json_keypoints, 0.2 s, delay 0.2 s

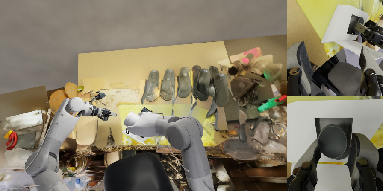R 421 -35 46, 17 -13 -98, -62 -78 0, 39. L 508 137 122, 0 -72 -70, -22 -68 70, 69. Camera 22 -23 1226, 48 -3 -88, -10 -100 -2
{"right": {"points": [401.2, -18.6, 163.2, 439.6, -11.8, 46.0, 402.9, -57.5, 46.0]}, "left": {"points": [508.5, 223.1, 206.0, 498.1, 106.7, 153.6, 517.9, 167.4, 91.1]}}

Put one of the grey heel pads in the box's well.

{"right": {"points": [400.1, -18.6, 148.9, 426.8, -26.0, 31.7, 414.8, -42.0, 31.7]}, "left": {"points": [508.3, 222.8, 206.1, 497.9, 106.4, 153.7, 517.9, 167.4, 91.0]}}
